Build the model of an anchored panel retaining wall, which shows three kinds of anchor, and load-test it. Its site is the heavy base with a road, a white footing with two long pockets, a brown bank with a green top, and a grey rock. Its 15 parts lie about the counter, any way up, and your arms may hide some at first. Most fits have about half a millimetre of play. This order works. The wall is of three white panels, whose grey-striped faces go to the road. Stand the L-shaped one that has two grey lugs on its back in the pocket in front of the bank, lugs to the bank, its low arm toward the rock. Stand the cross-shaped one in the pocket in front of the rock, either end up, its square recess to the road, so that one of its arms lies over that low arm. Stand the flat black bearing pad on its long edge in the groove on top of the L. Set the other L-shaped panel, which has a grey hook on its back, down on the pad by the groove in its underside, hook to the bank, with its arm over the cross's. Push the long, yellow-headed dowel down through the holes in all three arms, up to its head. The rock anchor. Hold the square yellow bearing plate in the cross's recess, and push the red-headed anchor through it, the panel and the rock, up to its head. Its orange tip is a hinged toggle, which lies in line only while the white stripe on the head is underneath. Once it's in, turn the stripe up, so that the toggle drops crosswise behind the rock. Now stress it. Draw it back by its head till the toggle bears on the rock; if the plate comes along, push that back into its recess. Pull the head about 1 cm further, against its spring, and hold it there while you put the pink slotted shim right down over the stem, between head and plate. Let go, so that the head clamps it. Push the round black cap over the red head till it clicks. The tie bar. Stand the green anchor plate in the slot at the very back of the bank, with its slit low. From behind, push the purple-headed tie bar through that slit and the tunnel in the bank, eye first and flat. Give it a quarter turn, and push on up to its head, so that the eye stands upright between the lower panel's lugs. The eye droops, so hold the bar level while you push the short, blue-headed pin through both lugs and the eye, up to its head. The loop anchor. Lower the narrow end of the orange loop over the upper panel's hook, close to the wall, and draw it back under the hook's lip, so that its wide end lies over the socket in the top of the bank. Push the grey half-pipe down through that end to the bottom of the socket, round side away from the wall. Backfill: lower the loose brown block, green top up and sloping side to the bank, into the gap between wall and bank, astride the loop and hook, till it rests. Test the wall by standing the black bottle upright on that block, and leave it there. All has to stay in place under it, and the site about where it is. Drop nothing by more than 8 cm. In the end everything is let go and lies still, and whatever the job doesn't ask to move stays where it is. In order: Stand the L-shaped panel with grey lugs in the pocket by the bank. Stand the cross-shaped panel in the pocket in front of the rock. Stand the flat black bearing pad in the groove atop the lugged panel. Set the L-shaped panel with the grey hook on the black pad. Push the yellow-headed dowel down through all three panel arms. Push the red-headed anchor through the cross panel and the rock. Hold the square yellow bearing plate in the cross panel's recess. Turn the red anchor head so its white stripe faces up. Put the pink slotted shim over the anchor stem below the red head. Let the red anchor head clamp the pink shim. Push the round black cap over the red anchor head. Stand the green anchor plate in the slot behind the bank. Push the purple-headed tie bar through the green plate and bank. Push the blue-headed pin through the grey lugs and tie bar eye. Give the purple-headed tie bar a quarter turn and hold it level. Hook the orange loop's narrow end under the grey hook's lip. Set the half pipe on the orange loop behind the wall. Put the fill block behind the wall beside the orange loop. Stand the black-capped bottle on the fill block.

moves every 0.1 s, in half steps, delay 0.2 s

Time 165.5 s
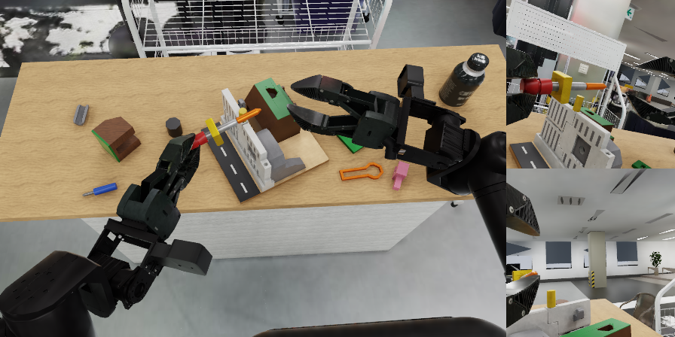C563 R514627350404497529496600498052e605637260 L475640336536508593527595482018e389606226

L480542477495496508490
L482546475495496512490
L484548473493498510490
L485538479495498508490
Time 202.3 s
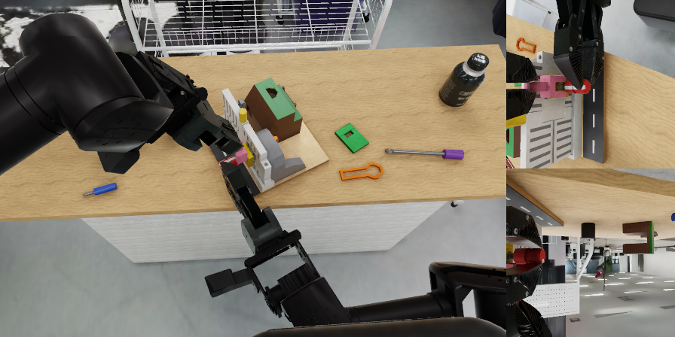C563 R487661335453501588500400501019e590642262 L495647339545586522454501589009e412586273

R489496489 L504512502e500488500
R489496489 L498510502
R489496489 L498508502
R489496489 L498510500
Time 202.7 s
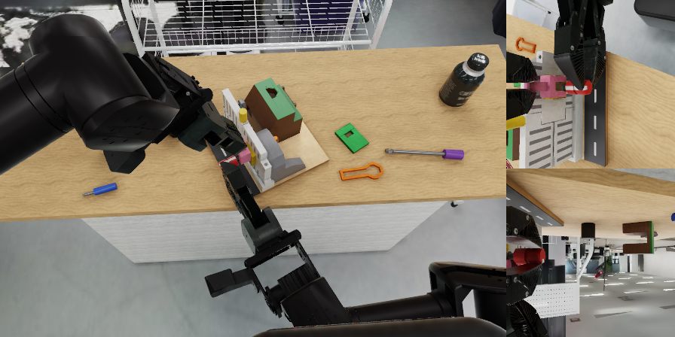C563 R487661335453501588500400501019e590642262 L496648339545586522454501589009e413584274

R489496489 L498514498
R489496489 L498518498
R489496489 L500518498
R489496489 L500520498
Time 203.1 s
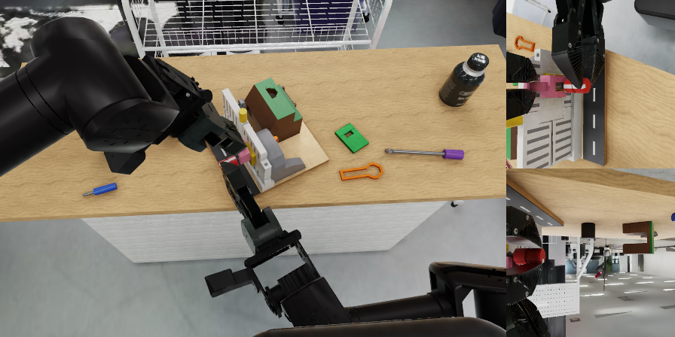C563 R487661335453501588500400501019e590642262 L496649340545586523454501589009e413585273

R489496489 L498520498
R489496489 L498516498
R489496489 L498514498
R489496489 L498514500
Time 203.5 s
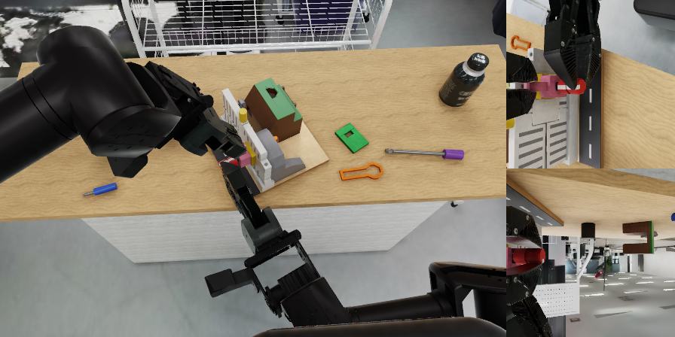C563 R487661335453501588500400501019e590642262 L496652339545586522454501589009e413586273

R489496489 L498510498
R489496489 L498508498
R489496491 L498508498
R489496491 L498508498
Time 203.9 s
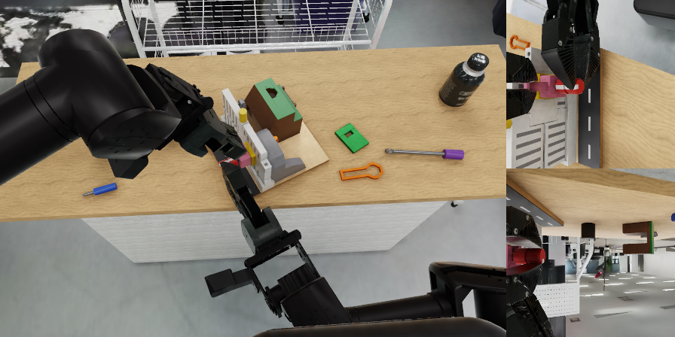C563 R487661335453501588500400501019e590642262 L496653339545586522454501589009e413587273

R489496489 L498508498
R489494489 L498508498
R489494489 L498508498
R489494489 L498508498
R492496493 L498508498
R496496496 L498508498
R496496494 L498508498
R493496491 L498508498
R491496491 L498508498
R491496491 L498508498
R491496491 L498508498
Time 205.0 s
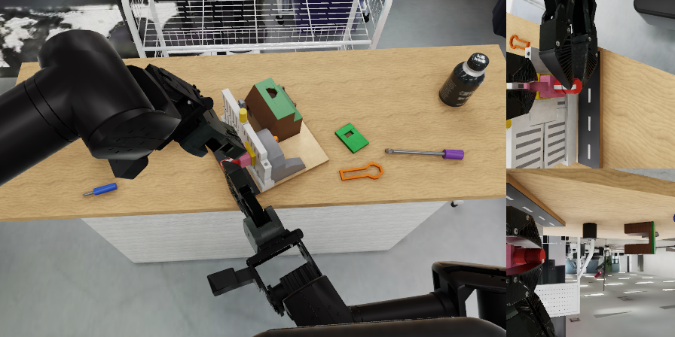C563 R487661336453501588500400501019e591642262 L496653339545586522454501589009e413587273

R492496493 L498508498
R494498494 L498508498
R494498494 L498508498
R494498494500498500516 L498508498500500502519
R494498496500498500516 L498508498500500502519
R496498496500498500513 L500506498500500500516
R506502504500502498506 L502500498500500500507
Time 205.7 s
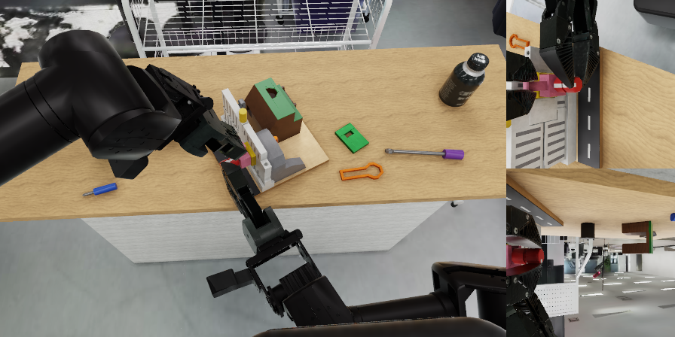C563 R486661334452500588501400501024e591642262 L496653340545586523453501588016e413587273

R506502504
R504504502
hold
hold
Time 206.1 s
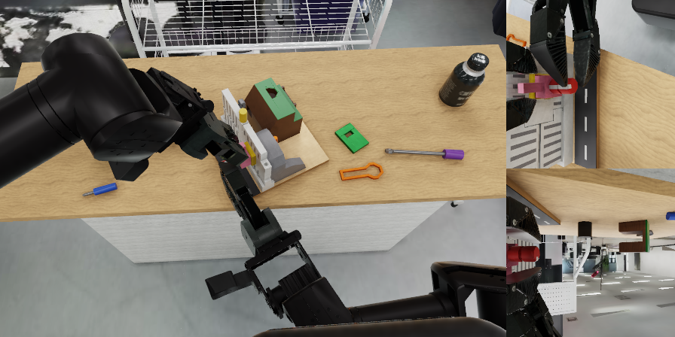C563 R486660334452500587500400500033e591642262 L496654339544587522453501588027e412587273

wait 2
R509500487 L488476495
R516500473 L477454488
R521502455498498502500 L448438499502492500505
R524502447498494502500 L428438503502484500505
R530498448500484504500 L402472530502476500512
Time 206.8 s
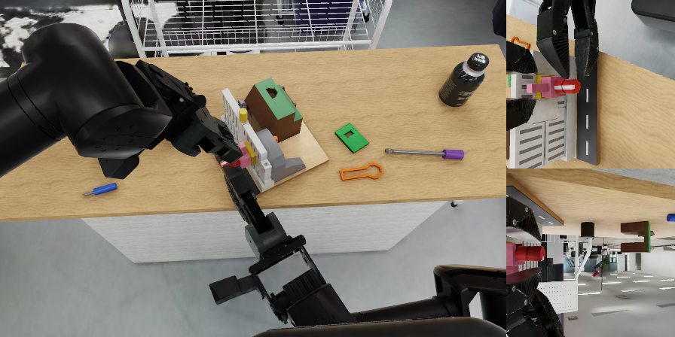C563 R488660331452500588500400500033e594641261 L492648338544587522453501588027e410585271

R535496452502476506500e592476470 L392508551502472500510
R551492457498472504500e612452469 L390542561498468500514
R561486460496470504500 L398558561498470500510
R566480472492480499500 L410572562498470500509
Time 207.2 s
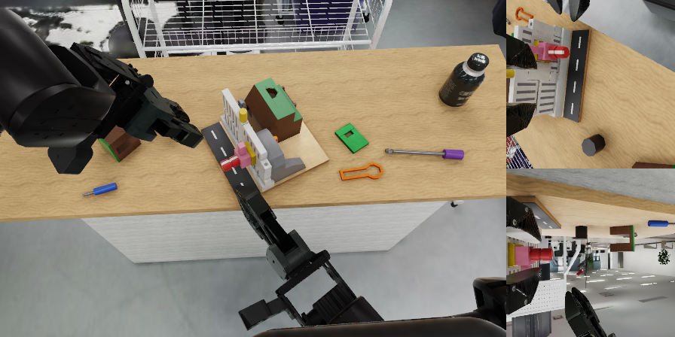C563 R495661321441499580502400500033e608637256 L473644345540586531438500579039e404583265

R563478480490490493500 L422582563498472500505
R543480485491502491500 L453580551498478502500
R531488490493512491500 L477572539498484502500
R511492491496508498500 L495540520498492500500
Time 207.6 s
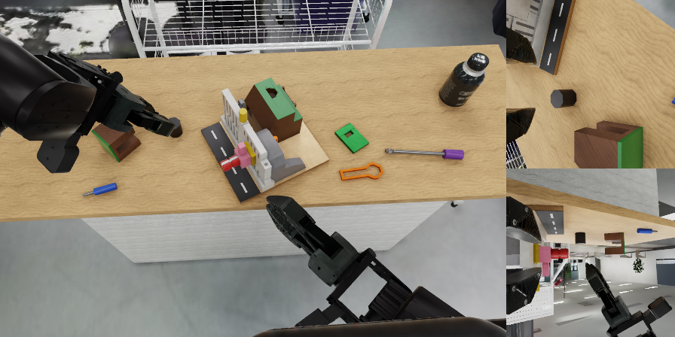C563 R509658316432506573498400506033e627625252 L456658358533586539424500565049e404588265

R503500492 L492518503
L496504500
hold
hold
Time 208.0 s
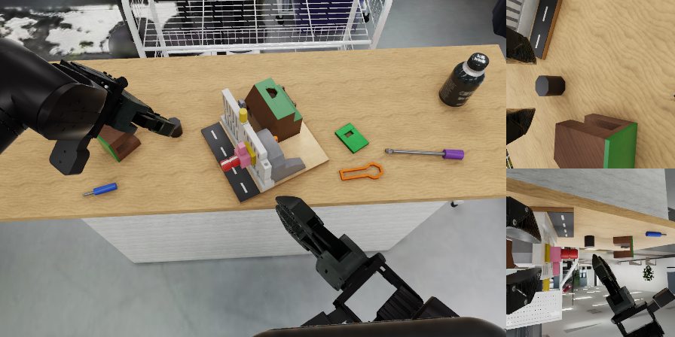C563 R511657315436509576496400509033e628624251 L455664362530587540421500561049e406591267

L504518506
L509532513
L507528509
L506522506
L505520510
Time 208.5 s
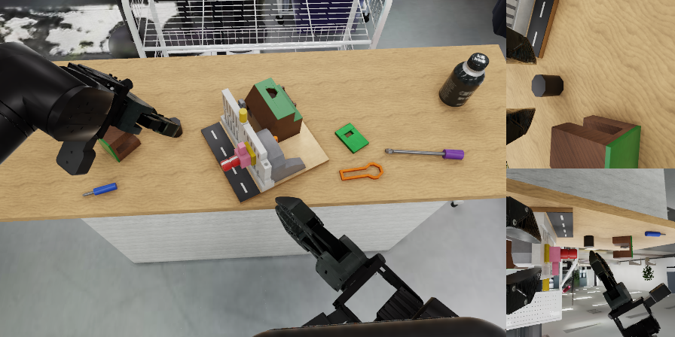C563 R511657315436509576496400509033e628624251 L456668364530587540421500561049e408592268

L506522506
L504518504
L502512502
L502512504
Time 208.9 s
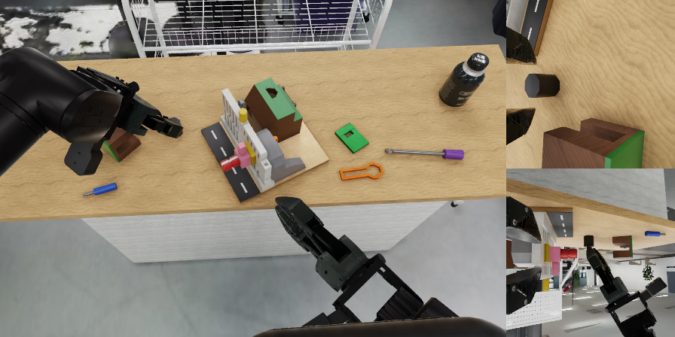C563 R511657315436509576496400509033e628624251 L457672365530587540420500561049e410594270

L502514506
L506516504
L504514502
L502508502500500500460
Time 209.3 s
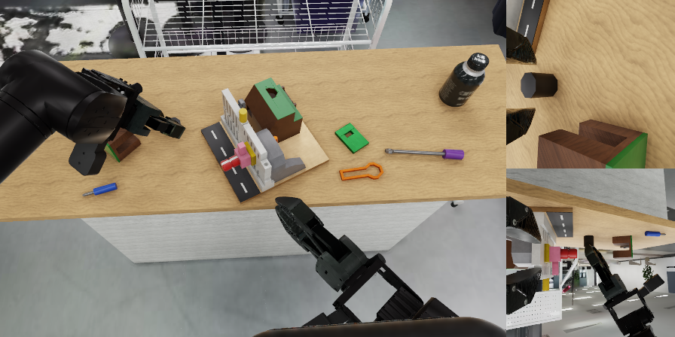C563 R511657315436509576496400509033e628624251 L458674366530587540420500561049e411595270

L500504500500500500460
L500502500500500500460
L498502500500500500472
L498502500500500500472
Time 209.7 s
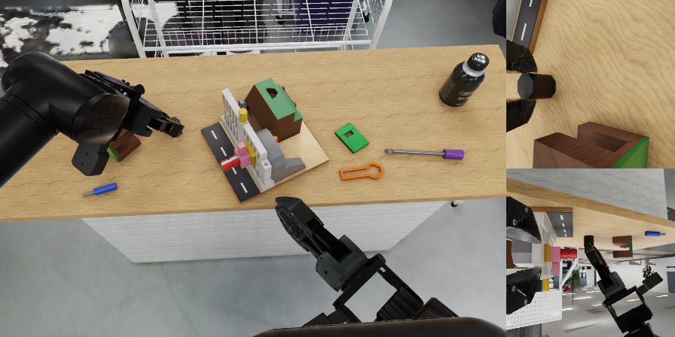C563 R511657315436509576496400509033e628624251 L458675367530587540420500561029e411595271

L498502498500500500472
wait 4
L500478500
L500454500
L507438492499488478490
L511436483499478456490
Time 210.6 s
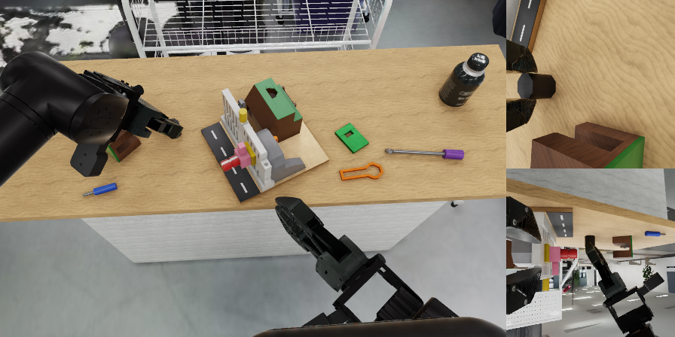C563 R511657315436509576496400509033e628624251 L458674366530587539420501560029e410595270

L504458464498470446490
L515470455498468442490
L518482445496468442490
L520488443496470442490
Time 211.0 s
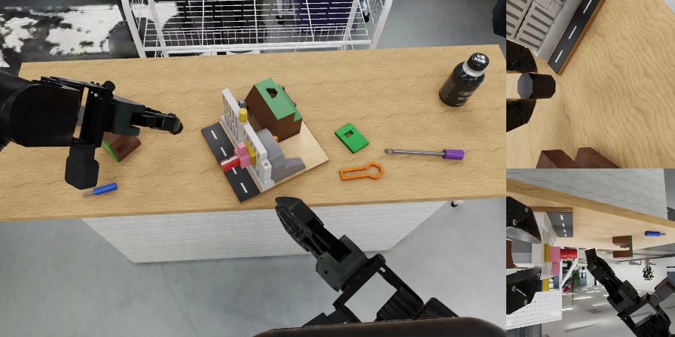C563 R511657315436509576496400509033e628624251 L460663360549575544416529546029e401597259

L520494441496470442490
L522498437496470442490
L526502438494470441490
L530504438494470439490
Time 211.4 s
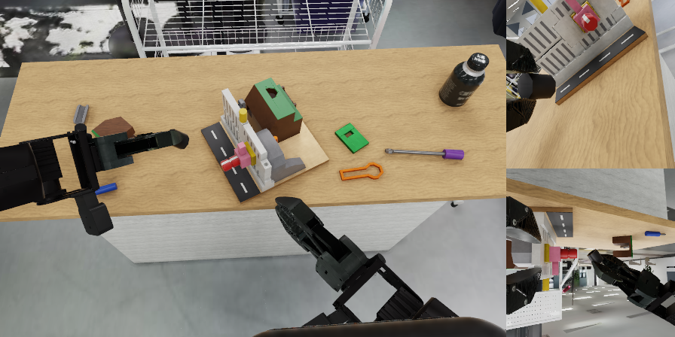C563 R511657315436509576496400509033e628624251 L463660349565550556428565525029e392601240

L534508440494468439490
L536512440494470441490
L541510449494472443490
L543508459494472443490
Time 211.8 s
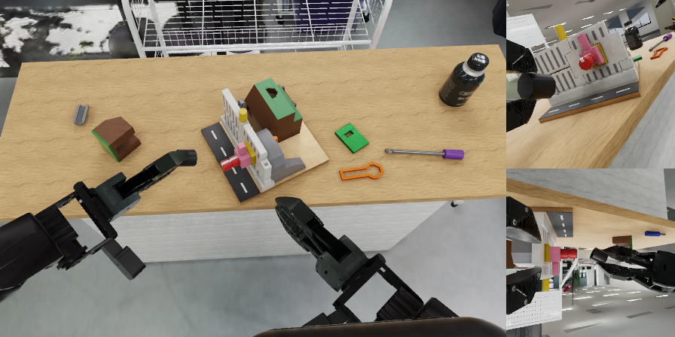C563 R511657315436509576496400509033e628624251 L469660338566522571460591509029e389604227

L548504477495476454490e525570484
L547504493496480464490e531572488
L524496504499488478490
L508496503500498494490
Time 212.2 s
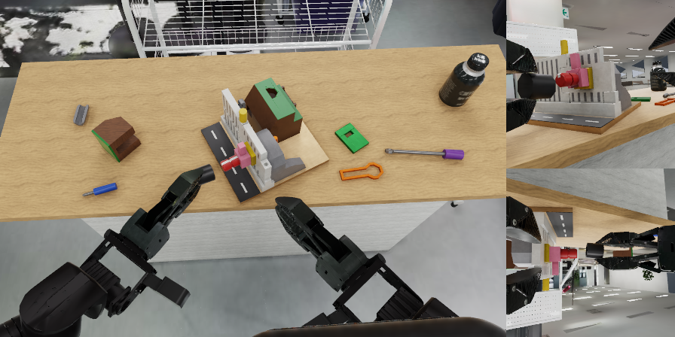C563 R511657315436509576496400509033e628624251 L477662331556503583495600500029e392613224

L498496504
L498494504
L498494504
L498494504
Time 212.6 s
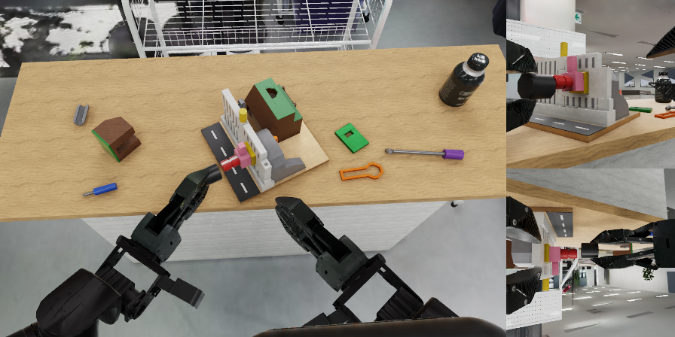C563 R511657315436509576496400509033e628624251 L479662331554500584501600500029e394618223

L498494504
L500496504
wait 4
L500498500502500500490
L500498500506500500490
L504500500
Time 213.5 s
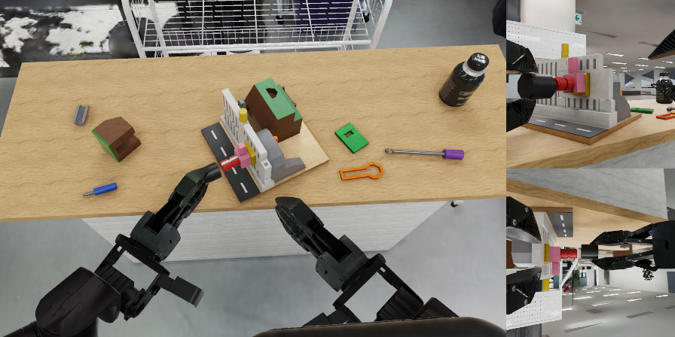C563 R511657315436509576496400509033e628624251 L479661332554499584501600500029e394618223

L510506503
L510506501
L506504500
L504502502
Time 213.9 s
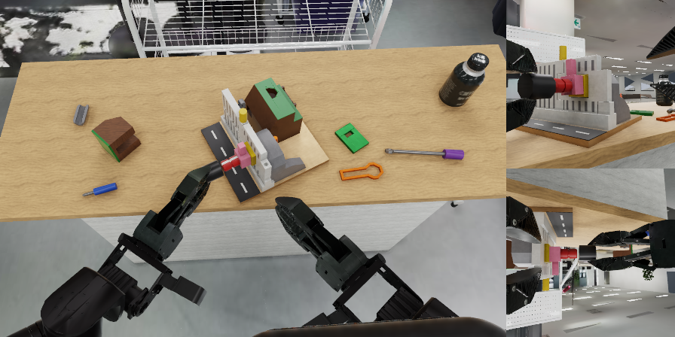C563 R511657315436509576496400509033e628624251 L480661332554497584501600503029e395619224

L506502502
L506502502
L510502503
L512502505
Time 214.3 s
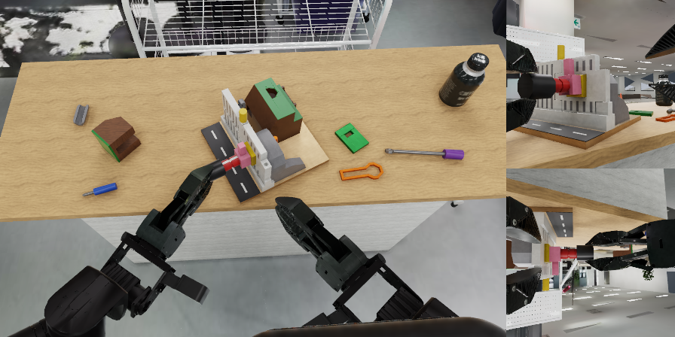C563 R511657315436509576496400509033e628624251 L481661333554497584501600503029e395620224

L512504505
L510504505
L512504505
L512504505
